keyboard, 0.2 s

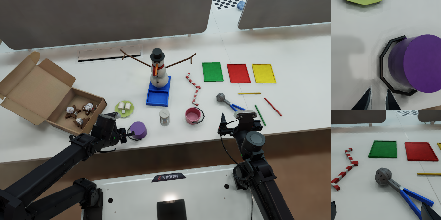R 268 707 372, -7 22 97, 100 2 7, 88. L -203 768 314, 22 85 48, 96 -27 4, 17. Camera 824, -2 87 49, 100 2 0

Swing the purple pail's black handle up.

L> d3 f12 w7 x1
